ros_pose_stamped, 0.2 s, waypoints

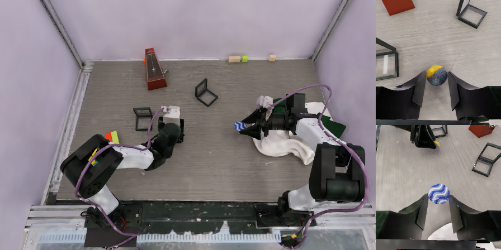R 299 -174 130, 23 94 -27, 97 -24 -1, 42. L 339 94 59, 91 -13 -39, -15 -99 -2, 43. Camera -168 9 951, 50 3 -87, 0 -100 -3
right_pose: {position: {x: 0.2990, y: -0.1742, z: 0.1304}, orientation: {x: -0.628, y: -0.490, z: -0.474, w: 0.376}}
right_gripper: {position: 0.0420}
left_pose: {position: {x: 0.3394, y: 0.0938, z: 0.0594}, orientation: {x: 0.832, y: -0.069, z: 0.549, w: 0.031}}
left_gripper: {position: 0.0429}

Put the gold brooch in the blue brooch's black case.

right_pose: {position: {x: 0.2988, y: -0.1739, z: 0.1302}, orientation: {x: -0.628, y: -0.490, z: -0.473, w: 0.375}}
right_gripper: {position: 0.0380}
left_pose: {position: {x: 0.3479, y: 0.1585, z: 0.0712}, orientation: {x: 0.816, y: -0.109, z: 0.564, w: 0.068}}
left_gripper: {position: 0.0385}
